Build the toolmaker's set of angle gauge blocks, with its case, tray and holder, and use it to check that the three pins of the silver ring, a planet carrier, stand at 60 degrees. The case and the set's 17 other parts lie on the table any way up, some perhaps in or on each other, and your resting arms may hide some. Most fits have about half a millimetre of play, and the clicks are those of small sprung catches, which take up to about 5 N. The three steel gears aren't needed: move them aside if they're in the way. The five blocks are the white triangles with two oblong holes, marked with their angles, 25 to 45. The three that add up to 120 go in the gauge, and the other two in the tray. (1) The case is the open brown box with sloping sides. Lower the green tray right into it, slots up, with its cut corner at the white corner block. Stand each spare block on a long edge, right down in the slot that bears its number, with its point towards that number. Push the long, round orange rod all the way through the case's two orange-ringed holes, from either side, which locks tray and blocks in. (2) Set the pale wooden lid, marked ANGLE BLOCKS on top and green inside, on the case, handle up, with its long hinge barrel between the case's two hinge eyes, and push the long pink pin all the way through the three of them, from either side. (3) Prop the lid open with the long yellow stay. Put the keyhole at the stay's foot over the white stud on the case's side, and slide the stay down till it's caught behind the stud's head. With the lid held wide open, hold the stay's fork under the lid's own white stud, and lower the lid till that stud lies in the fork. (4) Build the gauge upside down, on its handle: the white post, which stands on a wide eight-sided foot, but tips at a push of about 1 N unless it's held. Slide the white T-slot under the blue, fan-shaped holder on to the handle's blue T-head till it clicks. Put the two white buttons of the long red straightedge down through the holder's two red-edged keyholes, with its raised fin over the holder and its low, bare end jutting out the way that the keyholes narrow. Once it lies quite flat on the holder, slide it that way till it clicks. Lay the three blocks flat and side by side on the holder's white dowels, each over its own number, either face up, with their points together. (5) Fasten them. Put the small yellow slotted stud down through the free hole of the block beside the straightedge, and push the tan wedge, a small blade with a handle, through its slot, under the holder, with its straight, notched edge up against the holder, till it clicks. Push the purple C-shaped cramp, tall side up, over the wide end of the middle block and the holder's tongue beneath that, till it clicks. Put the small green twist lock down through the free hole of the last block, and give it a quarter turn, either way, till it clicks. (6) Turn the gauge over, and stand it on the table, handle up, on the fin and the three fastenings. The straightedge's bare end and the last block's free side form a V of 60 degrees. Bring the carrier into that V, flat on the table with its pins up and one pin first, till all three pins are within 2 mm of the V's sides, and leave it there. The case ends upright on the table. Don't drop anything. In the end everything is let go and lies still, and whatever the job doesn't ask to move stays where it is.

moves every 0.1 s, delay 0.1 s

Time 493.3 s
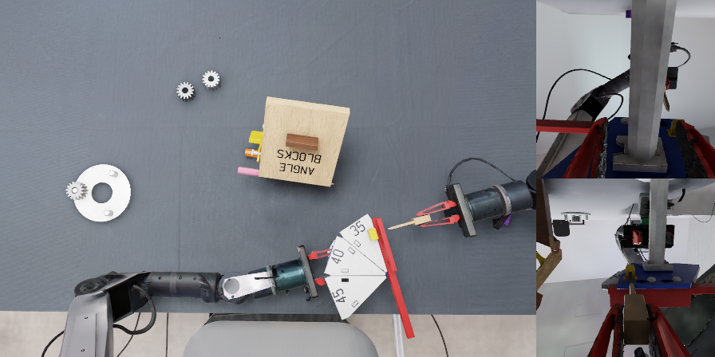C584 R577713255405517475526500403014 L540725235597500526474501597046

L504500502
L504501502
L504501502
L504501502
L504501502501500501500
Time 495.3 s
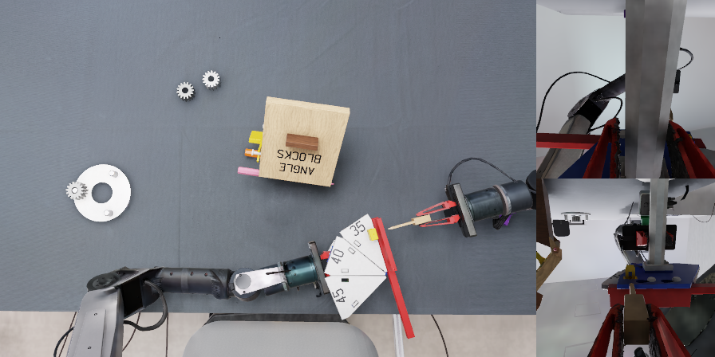C584 R577713255405517475526500403014 L545725237597500526474500597024

L500501500500500500477
L500501500500500500477
L500501500500500500477
hold
hold
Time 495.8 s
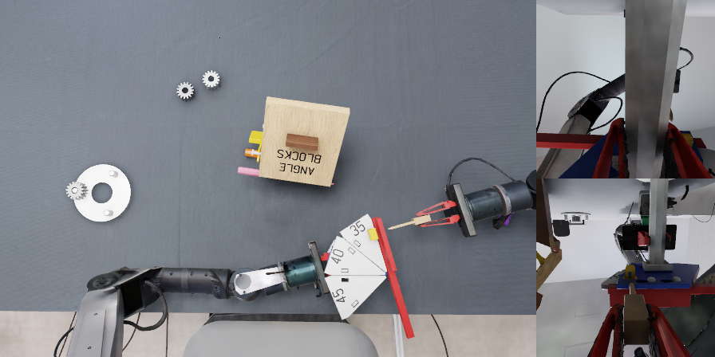C584 R577713255405517475526500403014 L545725237597500526474500597024

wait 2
R497500500
R495499499501499499490
R496499499
R495499499
R495499499
R495499499
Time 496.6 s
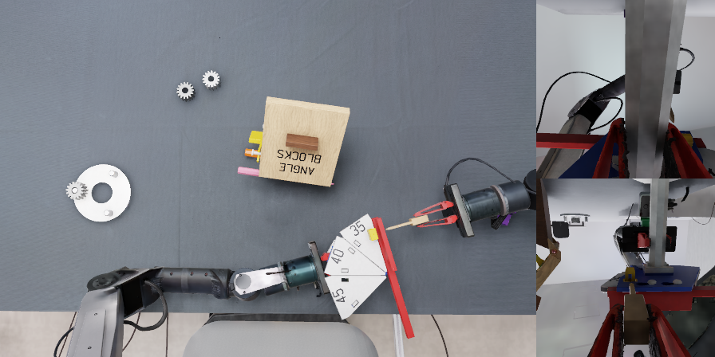C584 R575713255405518474526500403014 L546724237597500526474500597024

R495500499
R495500498
R495500498
R496500498
R496500498
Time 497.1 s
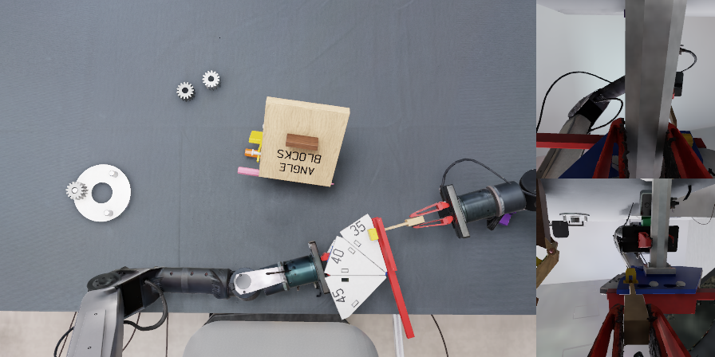C584 R573713255405518474526500403014 L546725237597500526474500597024

R496500498
R497500498
R497500498
R497500498
R497500499
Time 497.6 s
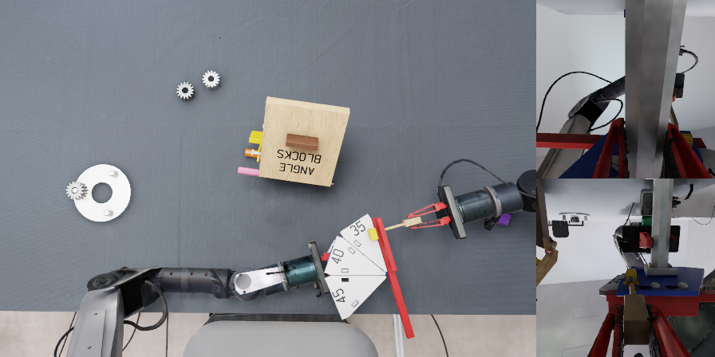C584 R572713254405518474526501404014 L546725237597500526474500597024

R497500499
R497500498
R497500498
R497500498
R497501498
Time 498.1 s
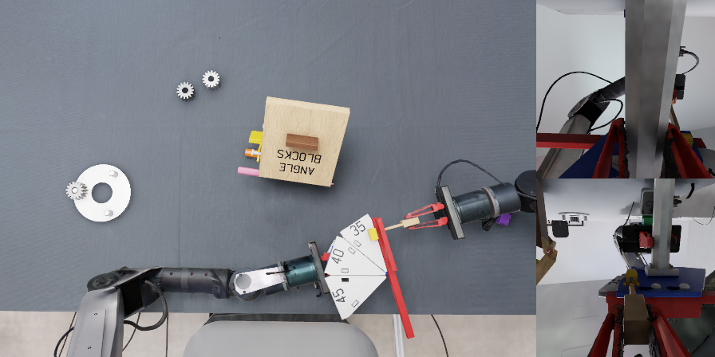C584 R571713254405519474526501404014 L546725237597500526474500597024

R497501498
R497500498
R497500498
hold
hold
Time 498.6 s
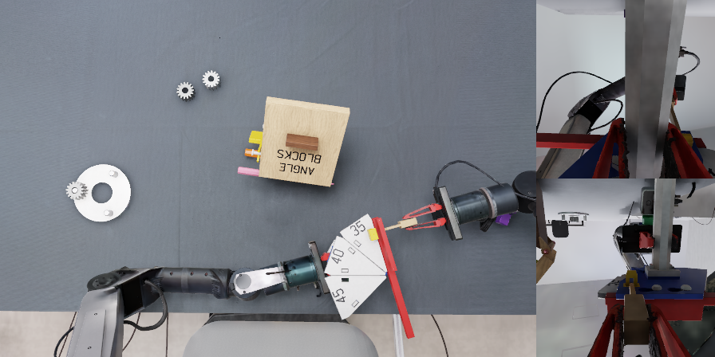C584 R570713254405518474526501404014 L546725237597500526474500597024

hold
R497501499
R495500498
R494500498
R494500498
R494500498
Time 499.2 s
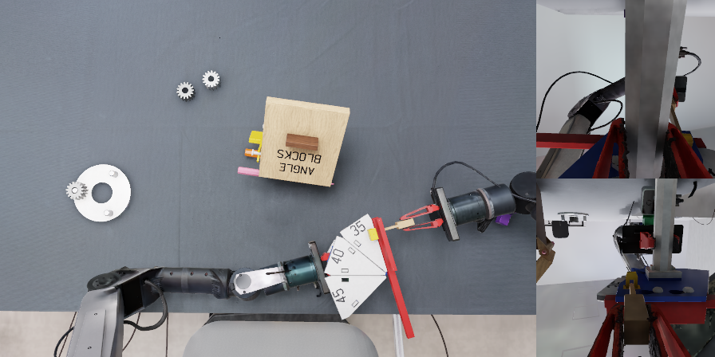C584 R568713253405519474526501403014 L546724237597500526474500597024

R494500498
R496500499
R496500499
R496501499
R496500498
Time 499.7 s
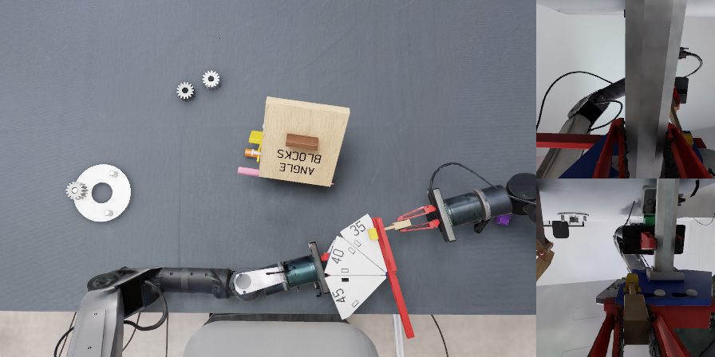C584 R567713253405519475526501403014 L546724237597500526474500597024

R496500499
R496500499
R497500499
R497500499
R497500499
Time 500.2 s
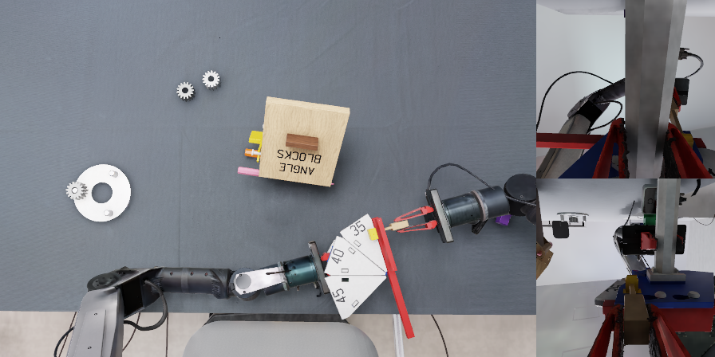C584 R565713252405519475526501403014 L546724237597500526474500597024

R497500499
R497500499
R497500499
R496500499
R496500498
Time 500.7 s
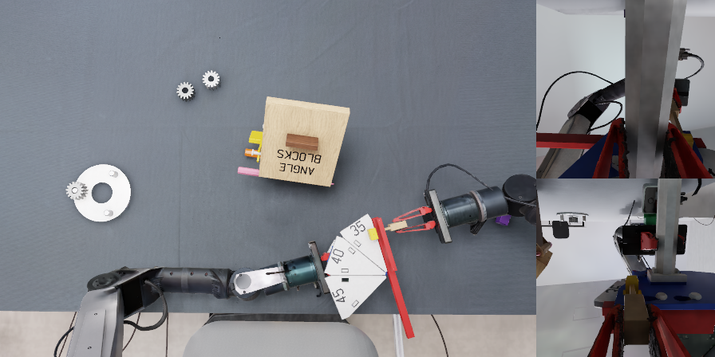C584 R565713252405519475526500403014 L546724237597500526474500597024

R497500499
R497500499
R496500499
R496500499
R497501499
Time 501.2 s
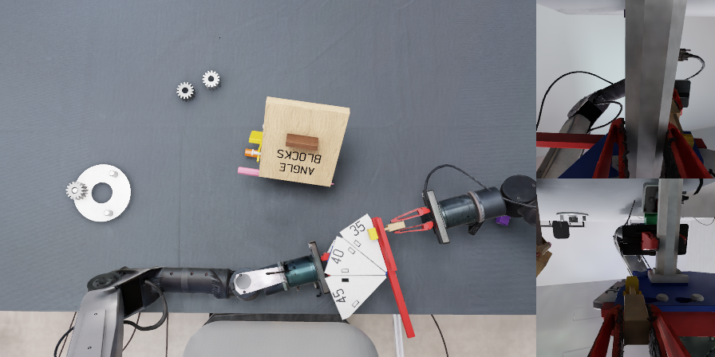C584 R564713252405519475526500403014 L546724237597500526474500597024

R498501499
R498500499
R498500499
R498501499
R498500499
R498500499
R498500499
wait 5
R499501500
hold
hold
hold
hold
R500500500499500500523
R500500500499500500523
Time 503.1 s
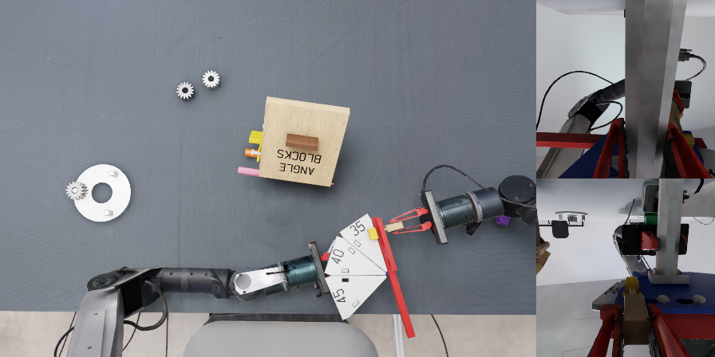C584 R563713252405519474526500404017 L546725237597500526474500597024

R500500500500500501518
R502499501
R502499501
R501499501
R501499501
R505498502
R508498504
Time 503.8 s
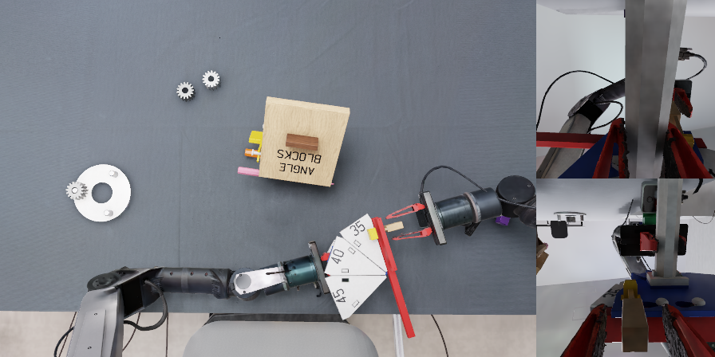C584 R562713251405518474527500404035 L546725237597500526474500597024

R509498505
R506499504
R506498503
R507498503
R508498503
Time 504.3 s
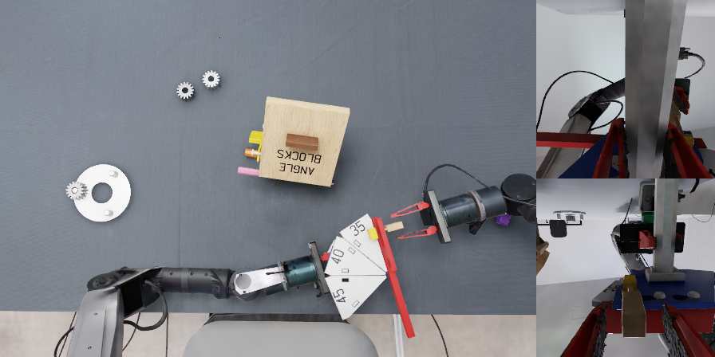C584 R565713252405518473527499404035 L546725237597500526474500597024

R508498503
R507498503
R507499503
R506499503
R506499503
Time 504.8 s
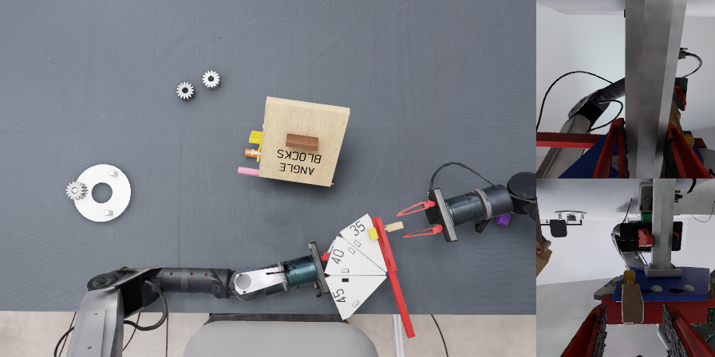C584 R568712253405518473527499404035 L546725237597500526474500597024

R505498502
R505498502
R505499502
R505499503
R504499502
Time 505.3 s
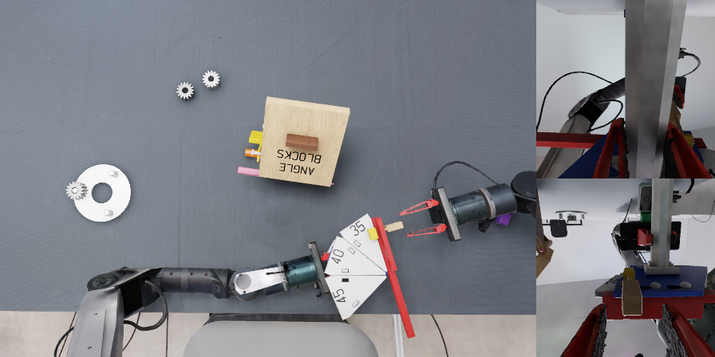C584 R569712253405518473527499404035 L546725237597500526474500597024

R504498502
R504499502
R504499503
R504499502
R504498502
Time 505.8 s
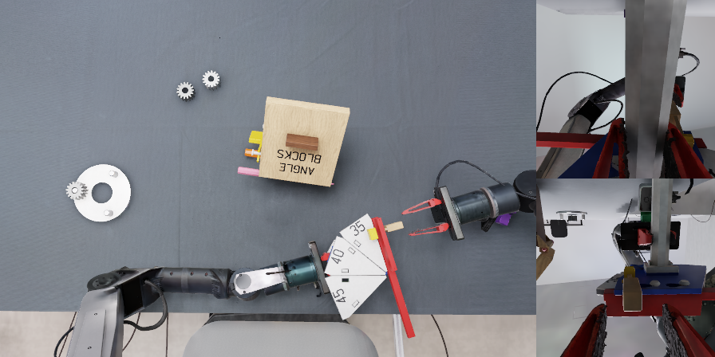C584 R570712254405518473527499404035 L546725237597500526474500597024

R504498502
R504499502
R504499502
R503499502
R502499501
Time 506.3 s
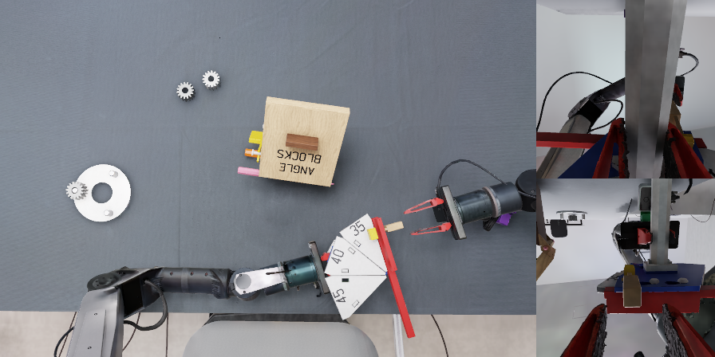C584 R571712254405518473527499404035 L546725237597500526474500597024

R502499501
R502499501
R501499501
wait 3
R502501500502500499500
R506505499505498497500
R511511497508495494500
R517516497512492491500
R524519498515489488500
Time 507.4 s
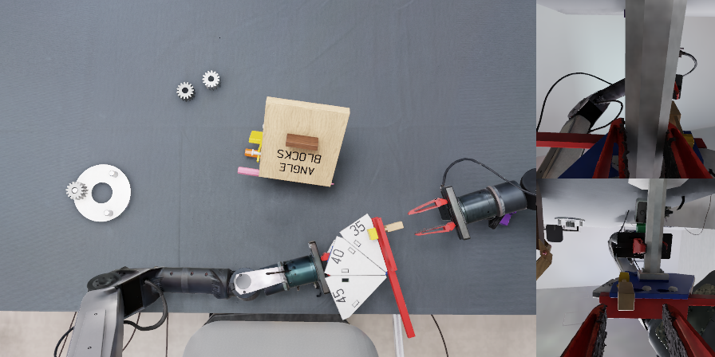C584 R576715253409528470533508406035 L546725237597500526474500597024

R531522500517487486500
R538523502519486485500
R544524505519485483500
R550523508518484481500
R554520511517484480500
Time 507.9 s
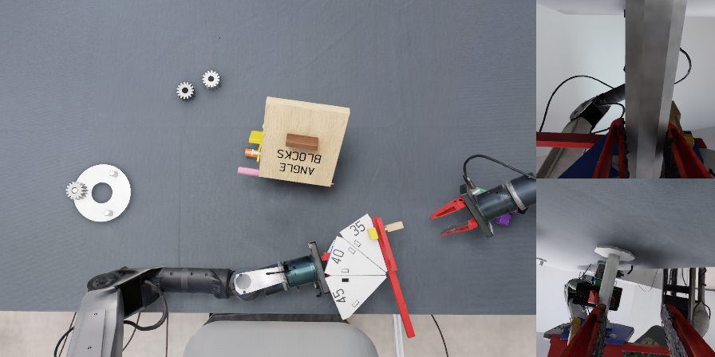C584 R596728253432562462562522424035 L546725237597500526474500597024

R557516513516484480500
R559511514514485481500
R558507514512486481500
R555503514510488482500
R548499513508490484500
